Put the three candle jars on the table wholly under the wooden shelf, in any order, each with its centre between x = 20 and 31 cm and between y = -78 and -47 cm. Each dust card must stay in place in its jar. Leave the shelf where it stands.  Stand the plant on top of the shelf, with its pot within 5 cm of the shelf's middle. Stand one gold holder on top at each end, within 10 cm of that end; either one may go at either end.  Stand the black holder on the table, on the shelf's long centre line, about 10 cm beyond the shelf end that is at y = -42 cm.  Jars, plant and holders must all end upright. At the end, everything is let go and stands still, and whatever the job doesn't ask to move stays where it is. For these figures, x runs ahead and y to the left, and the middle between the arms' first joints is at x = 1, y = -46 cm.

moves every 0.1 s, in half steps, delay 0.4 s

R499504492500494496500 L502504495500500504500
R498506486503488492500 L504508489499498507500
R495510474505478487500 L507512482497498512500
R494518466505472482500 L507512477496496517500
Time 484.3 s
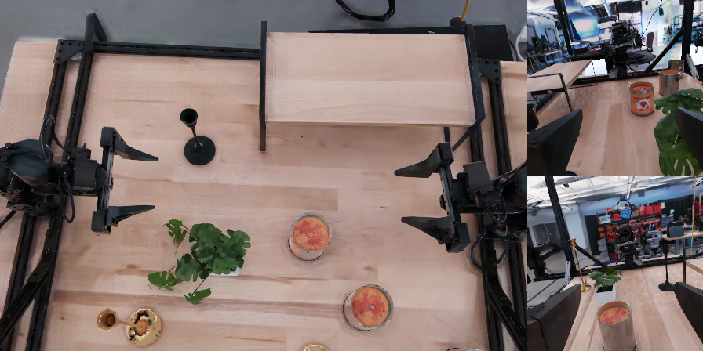C571 R555701312400493498497515599080 L454709319600505497497512401080

R492522462507468482500 L509518470495496519500
R494524461508466483500 L512524467494494520500
R493530464510466487500 L511528465495494518500
R494532461509464492500 L512530467496494515500
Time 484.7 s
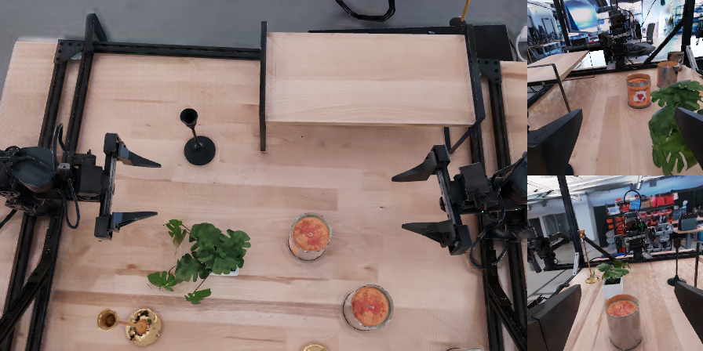C571 R555702308401500488488513598080 L454712317599513498496511401080

R494534461508462494500 L510532467495498513500
R495538463507462495500 L510534467493498510500
R497542462507462497500 L510536467494498507500
R498540461508462499500 L508536468495500504500
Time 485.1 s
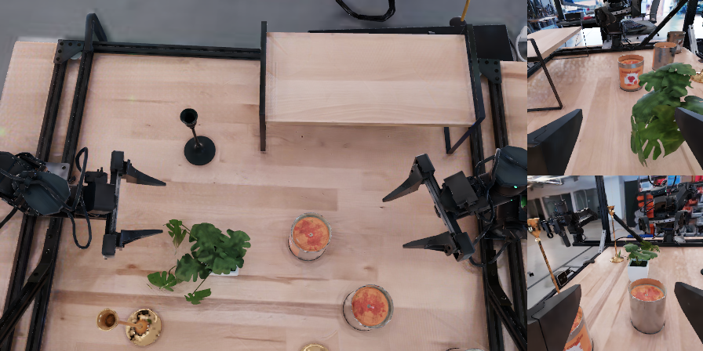C571 R554708300408512463464509593080 L456719309596528501499507400080

R498542461508462499500 L508536468496500506500
R500546461507464497500 L508534464496500506500
R500544461506464499500 L511536465496500506500
R501544462507464501500 L511536469493498505500
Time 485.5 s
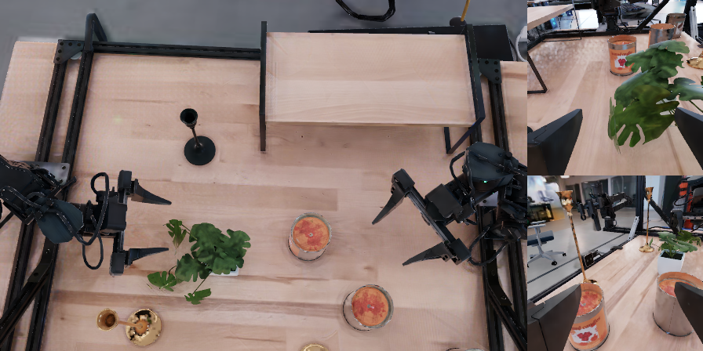C571 R553714293419516444444506582080 L457727304594535501499505400080

R499526477503476503500 L507522482
R497522479503480501500 L506518484497500503500
R496524480502482499500 L507520486
R497524477503480501500 L509520485497500503500
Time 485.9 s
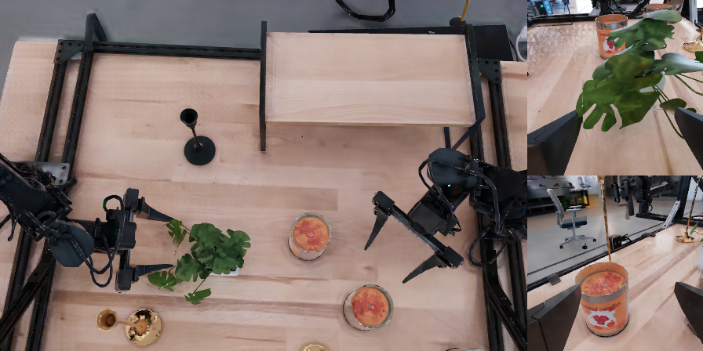C571 R553724286436521426425505566080 L458735298592540500499504400080

R499518483503484501500 L508514488
R499514487503488501500 L504512489497498503500
R497512488503490501500 L504508489
R498512490502492499500 L506506493
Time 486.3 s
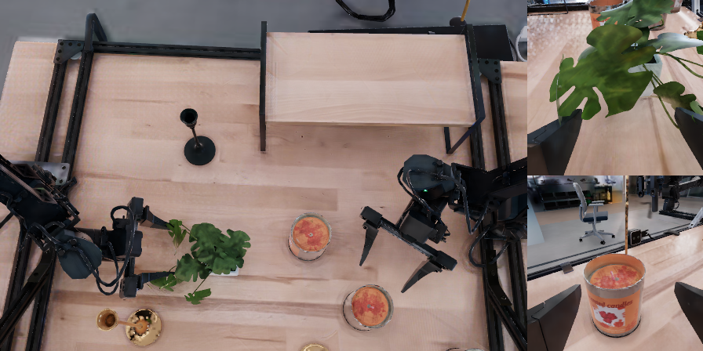C571 R552729281448522417416503554080 L459740296590543501499503400080

R499510492502492499500 L507504495
R499508494500494500500 L504504494
R499508494500494500500 L503504492498500501500
R499508492500494500500 L503502492
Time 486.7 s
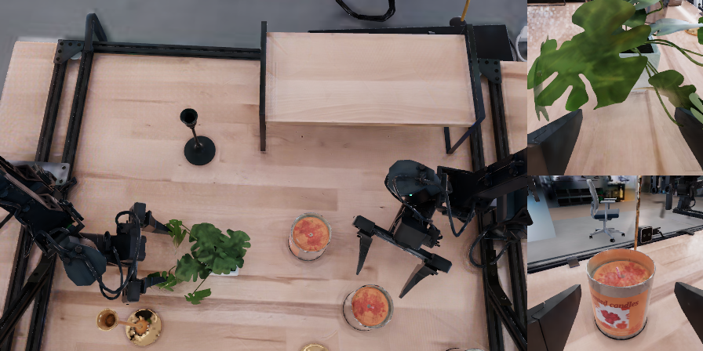C571 R552732278456523413411501546080 L459744294589545501500501400080

R499508494502494499500 L506500493
R501504497 L505500496
L505496496
L503496497
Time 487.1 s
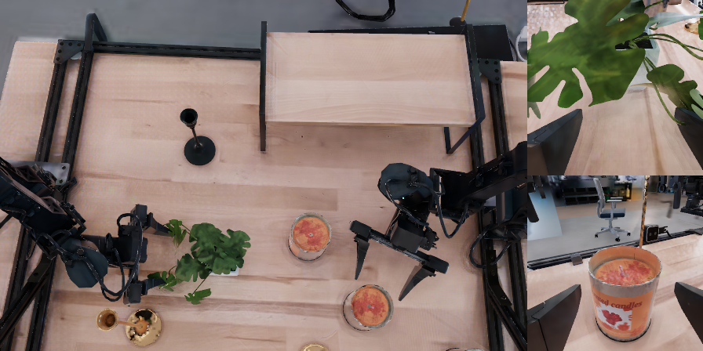C571 R551733277459523412410501543080 L459745294589545501500502400080

L503496497
L503496497
L503498497
hold
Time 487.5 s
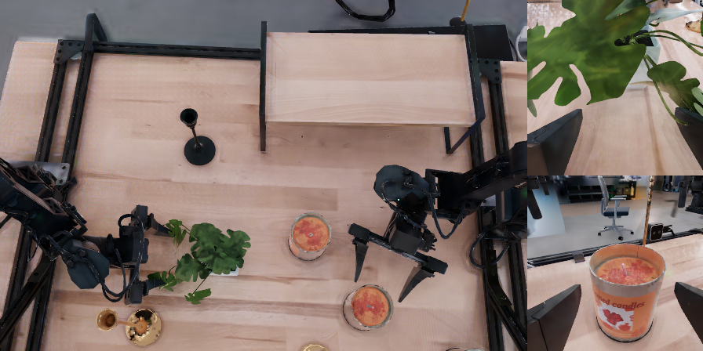C571 R551734276461524411409501541080 L459745294589546501501501400080

hold
hold
R494516487 L519502498
R487532475 L536506497
